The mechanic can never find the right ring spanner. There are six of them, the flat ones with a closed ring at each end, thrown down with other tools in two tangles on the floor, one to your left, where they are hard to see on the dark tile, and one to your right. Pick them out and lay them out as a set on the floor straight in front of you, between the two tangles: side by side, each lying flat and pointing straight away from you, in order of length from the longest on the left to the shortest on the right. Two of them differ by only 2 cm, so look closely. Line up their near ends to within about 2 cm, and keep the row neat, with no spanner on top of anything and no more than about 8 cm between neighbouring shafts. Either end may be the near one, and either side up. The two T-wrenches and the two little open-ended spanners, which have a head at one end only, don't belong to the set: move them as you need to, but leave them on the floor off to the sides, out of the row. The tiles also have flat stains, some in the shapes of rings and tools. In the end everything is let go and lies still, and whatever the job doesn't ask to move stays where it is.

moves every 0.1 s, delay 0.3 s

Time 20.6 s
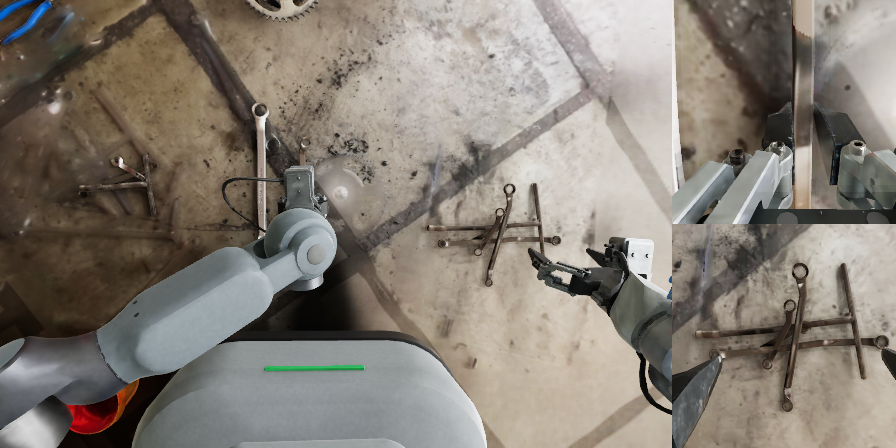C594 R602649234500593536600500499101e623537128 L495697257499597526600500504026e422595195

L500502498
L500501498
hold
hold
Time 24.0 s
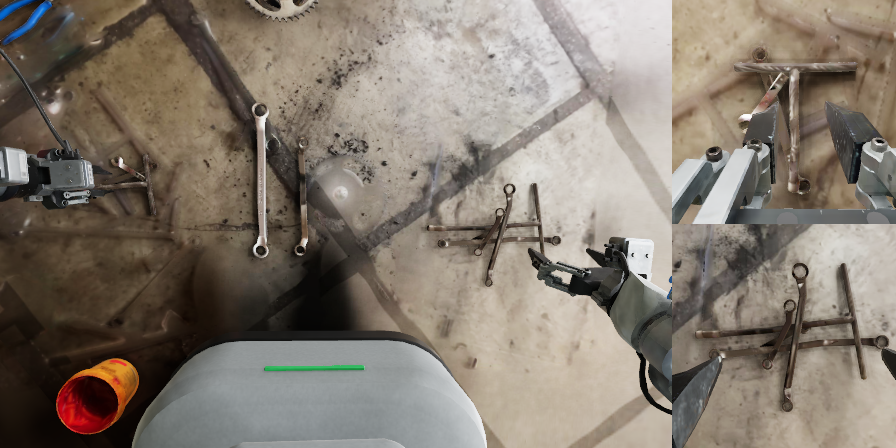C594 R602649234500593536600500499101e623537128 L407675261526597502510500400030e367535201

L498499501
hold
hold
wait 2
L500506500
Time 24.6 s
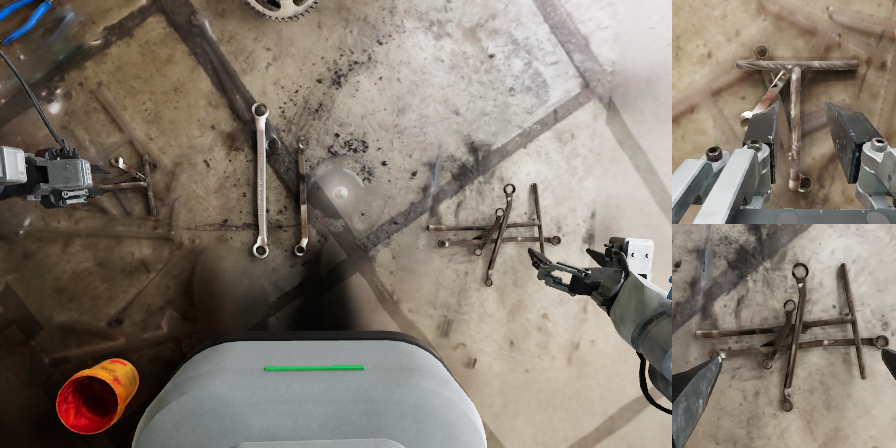C594 R602649234500593536600500499101e623537128 L406674261525597502510500401030e367536202

L501511500
L502524498
L502535496
L500540493
L498539495
L497530497
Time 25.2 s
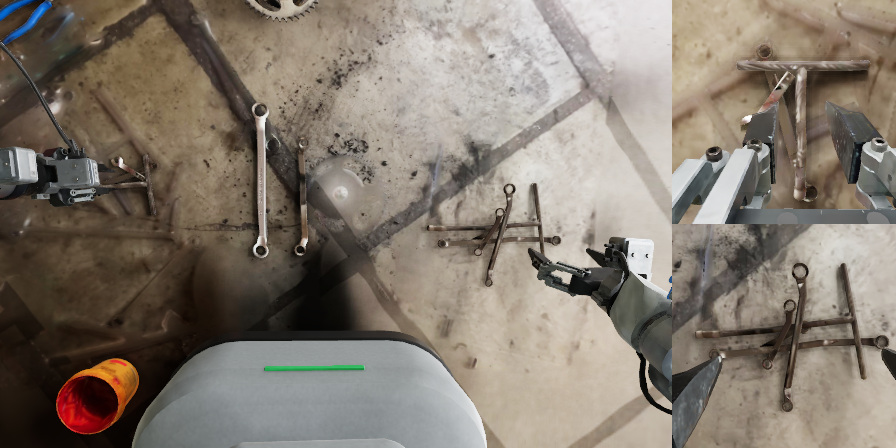C594 R602649234500593536600500499101e623537128 L407682262526597503510500400030e370540204

L498522497
L498513499
L500509498
L500504499e501506497
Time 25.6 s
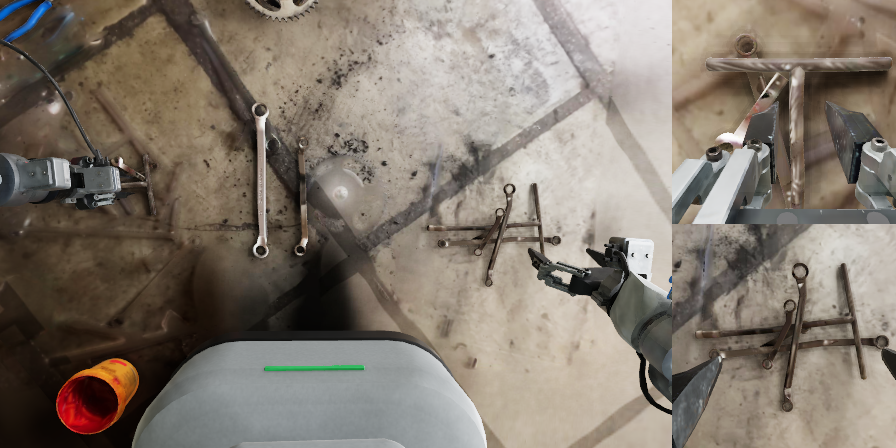C594 R602649234500593536600500499101e623537128 L407694261525597503510500400030e374547208

L501502498
hold
hold
hold
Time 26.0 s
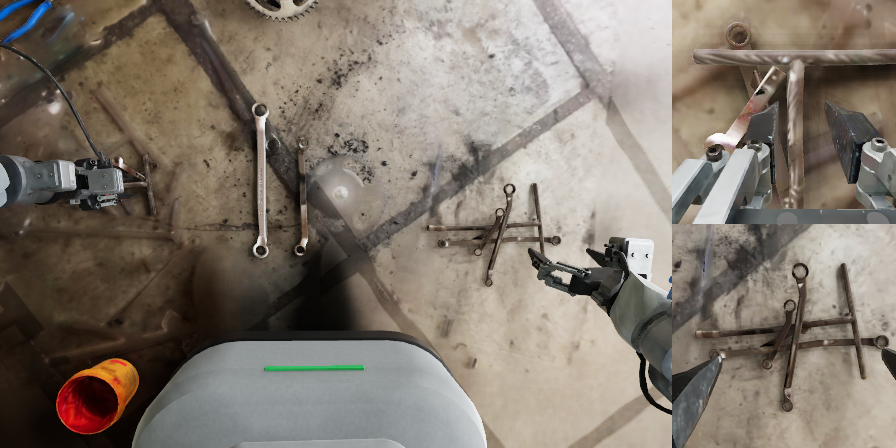C594 R602649234500593536600500499101e623537128 L407696260525597502510500400030e375549208

L500502500
L500503500
L501504500
L502504500
L501504501
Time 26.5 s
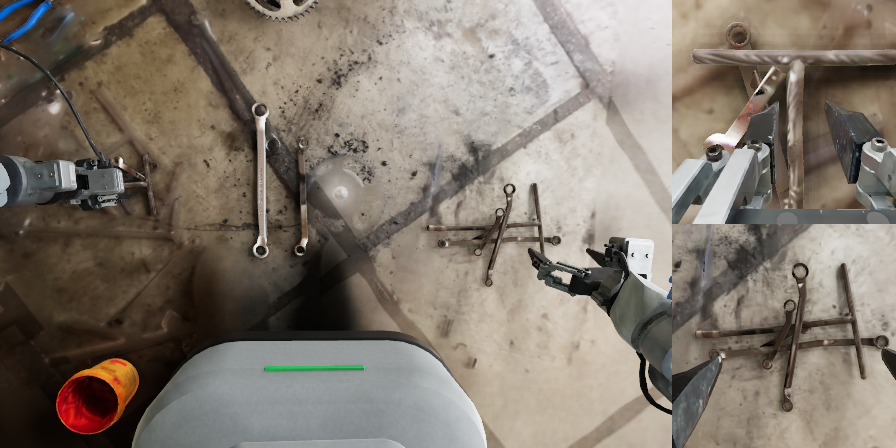C594 R602649234500593536600500499101e623537128 L406697260525597502510500401030e375550208

L500500500
L500500500
hold
hold
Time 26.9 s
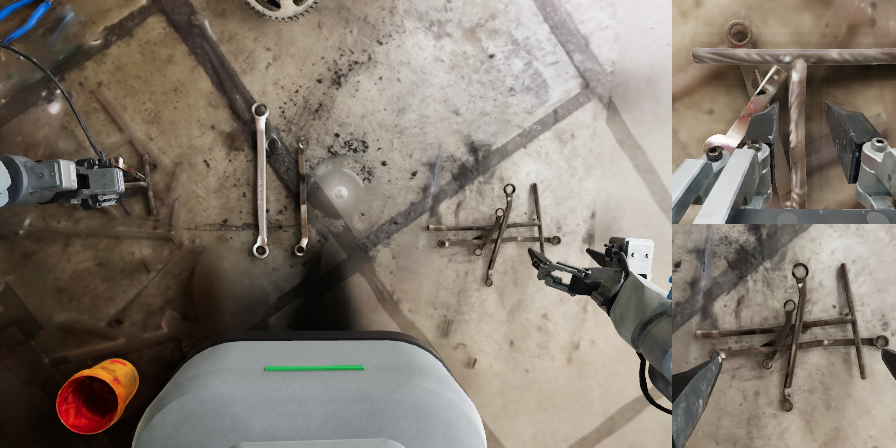C594 R602649234500593536600500499101e623537128 L406697260526597502510500401030e375550208

L500500500500500500470
L500500500500500500470
L500500500500500500480
L500500499500500500491
L500500499500500500491
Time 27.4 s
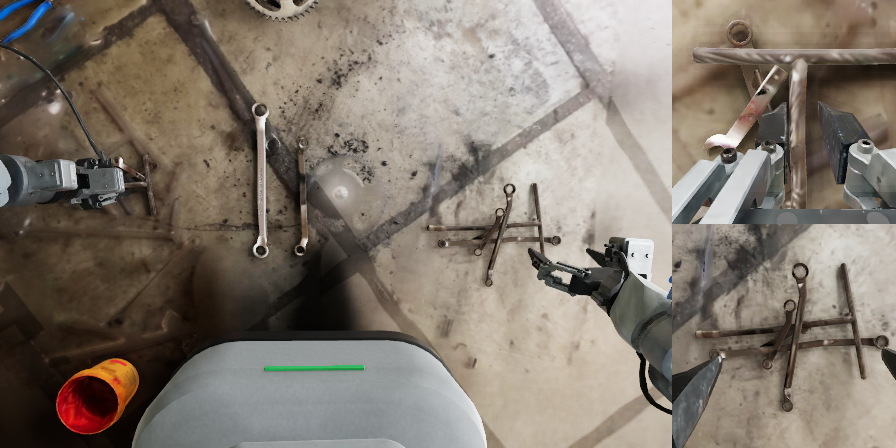C594 R602649234500593536600500499101e623537128 L406697260525597502510500401010e375550208

L500500499500500500491
L500497499
L500494499
L501484501
L502477503
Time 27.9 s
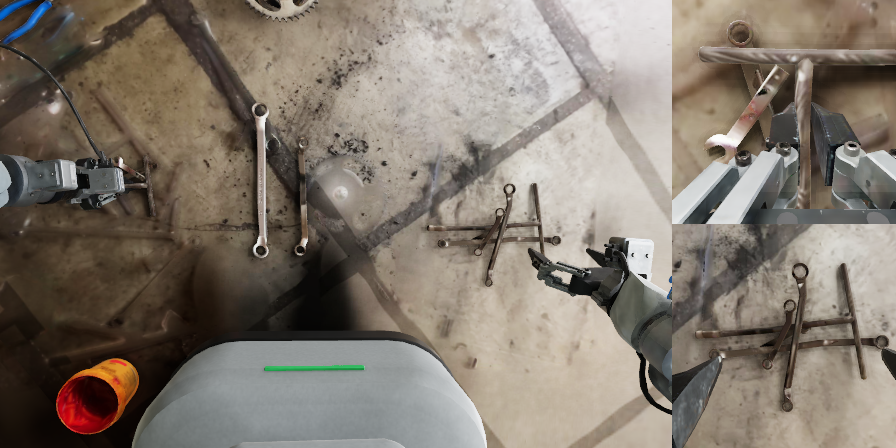C594 R602649234500593536600500499101e623537128 L406697260525597502510500401010e375549207

L503476504
L504479504
L504487504
L503494504
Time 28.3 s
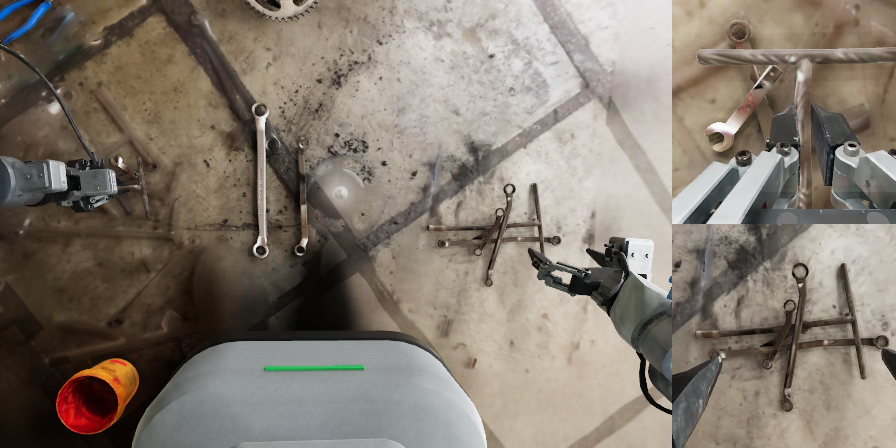C594 R602649234500593536600500499101e623537128 L405691259525597502510499401010e372546206

L503498503
L502498504
L501499503
L501499502
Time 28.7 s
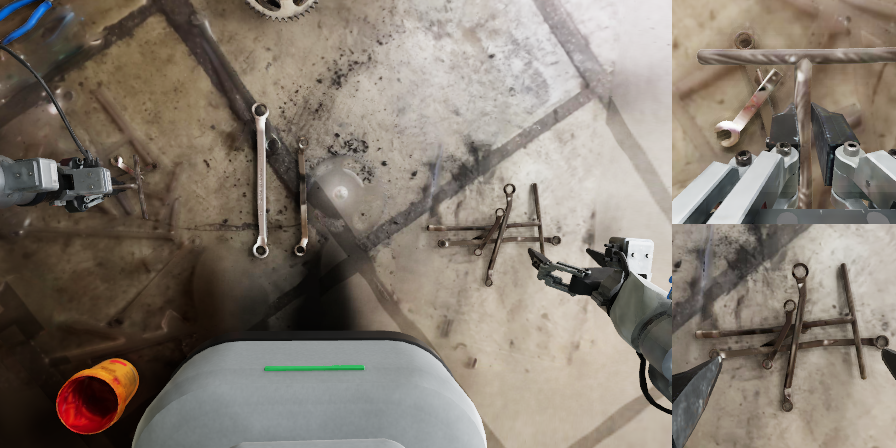C594 R602649234500593536600500499101e623537128 L406688259525597502510499401010e371544205

hold
hold
L500500494
L499500488
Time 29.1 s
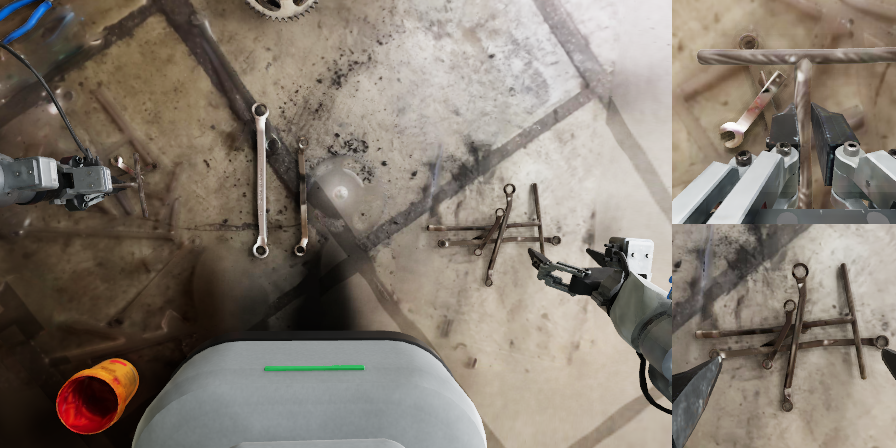C594 R602649234500593536600500499101e623537128 L406688260525597502510500401010e371543204

L498501471499500499491
L497502458499500498491
L498504448499501497491
L499505448
L500514460
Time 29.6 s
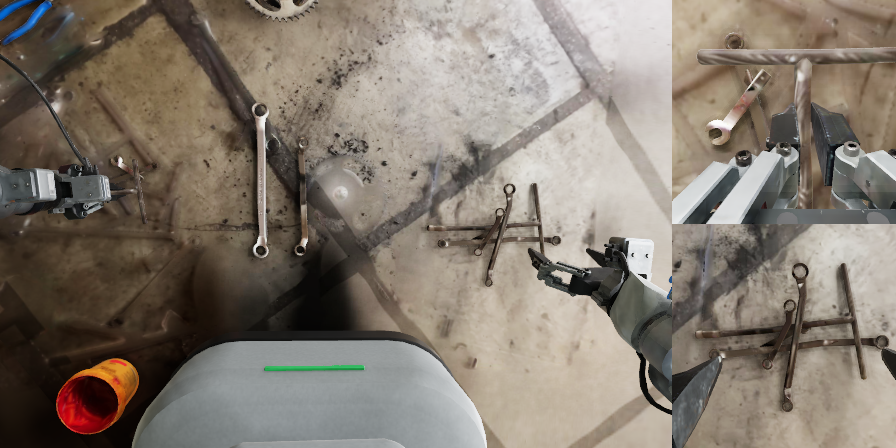C594 R602649234500593536600500499101e623537128 L406687252526596503510501401010e369541200

L501521471499500498491
L501521486
L496518493
L497512498e503510498
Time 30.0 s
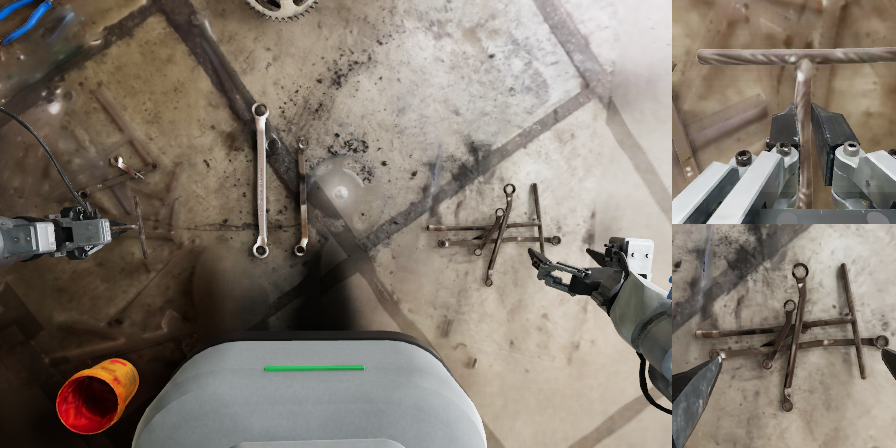C594 R602649234500593536600500499101e623537128 L407692237530595503509501400010e367540195

L498507497e502507497
L498503498499500500521
L499501499500500500521
L500501500500500500518
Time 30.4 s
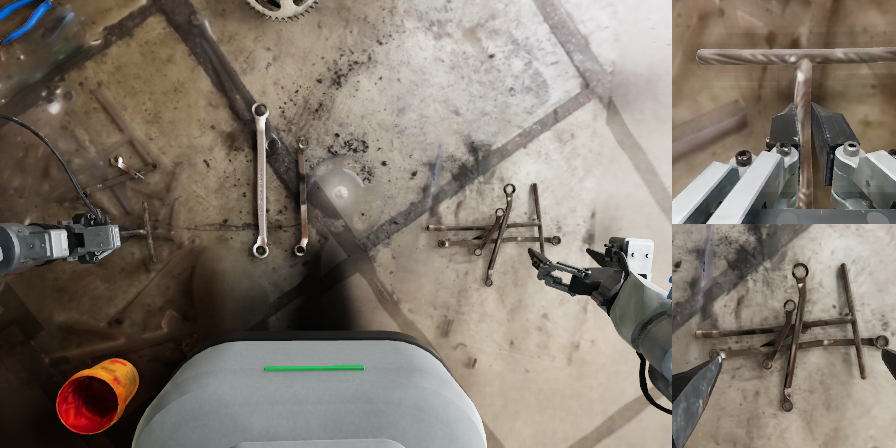C594 R602649234500593536600500499101e623537128 L406697236530595503510500400010e368544196

L500501498500500500505
L499501497
L499501498
hold
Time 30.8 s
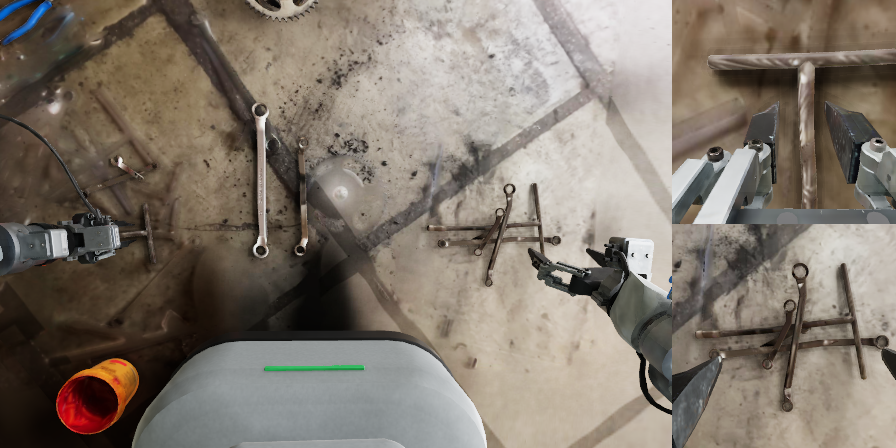C594 R602649234500593536600500499101e623537128 L406697236530595503510500400030e368544195

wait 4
L500494499
L500487499
L500471503500499500500
L501458507
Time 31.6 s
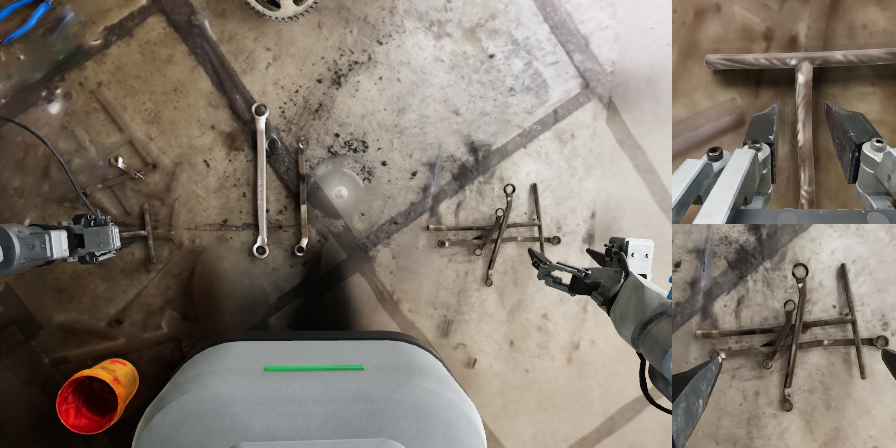C594 R602649234500593536600500499101e623537128 L406696236530595503510500400030e368542195

L499458528500494500500
L498466544500489500500
L496479555502488500500
L490489553501487501500
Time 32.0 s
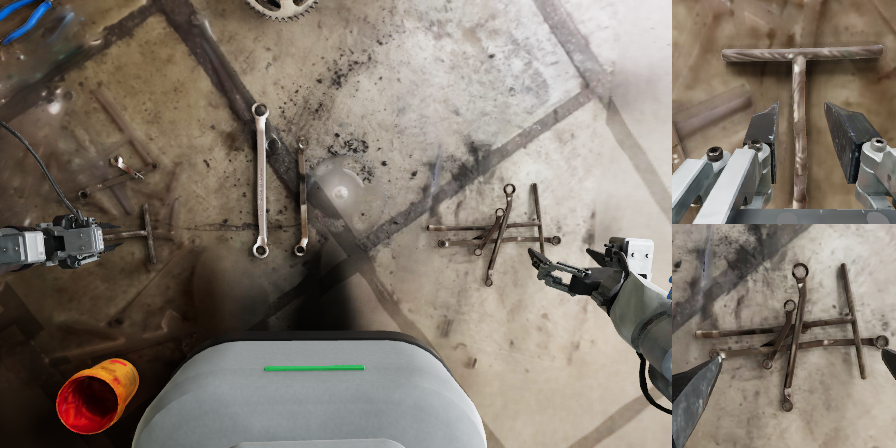C594 R602649234500593536600500499101e623537128 L403684238528596502514498401030e365536192

L490496545500489501500
L492496539501491501500e505513507
L494497526501494501500e504510503
L497498516500496500500
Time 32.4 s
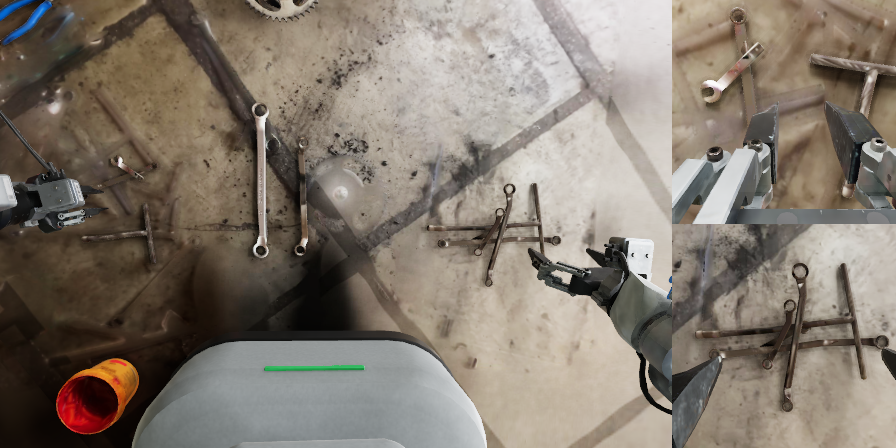C594 R602649234500593536600500499101e623537128 L400678257527596507530499405030e366536195

L498499507
L500499504
L501499502
L501499502
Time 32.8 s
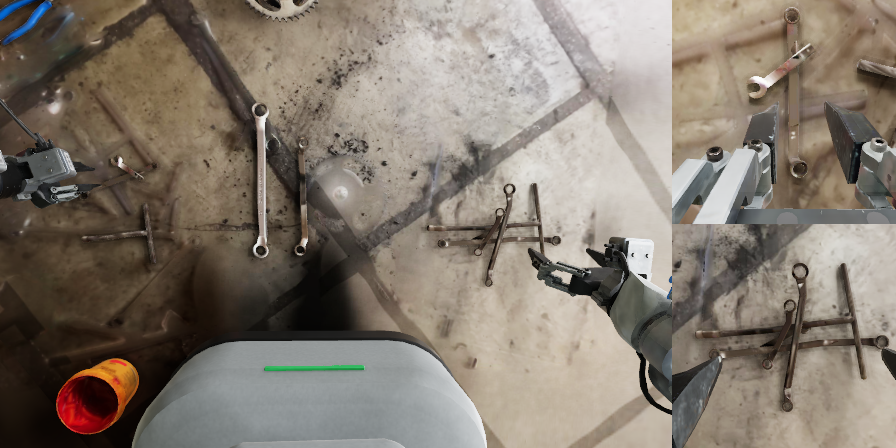C594 R602649234500593536600500499101e623537128 L398678264525596509535499406030e367539196

L501499502
L502499502
L502499501
L501499501
hold
L499508500
L498517499
L496529497
L493537495
L493534494
